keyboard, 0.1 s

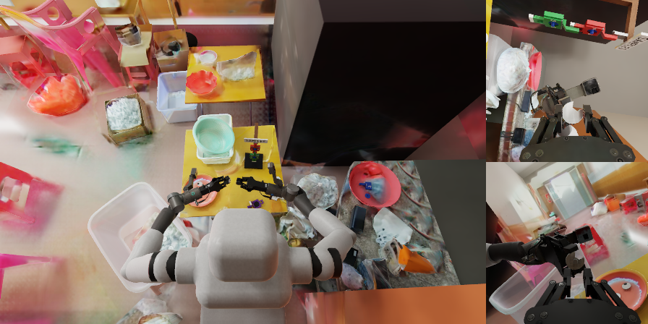R -22 1152 489, -97 -13 19, 11 48 87, 16. L -74 1150 495, 90 0 43, -7 -98 16, 27. Camera 1414, 0 89 46, 100 0 0

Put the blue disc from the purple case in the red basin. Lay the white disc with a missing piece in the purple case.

R> a2 r1 w1 L> x5
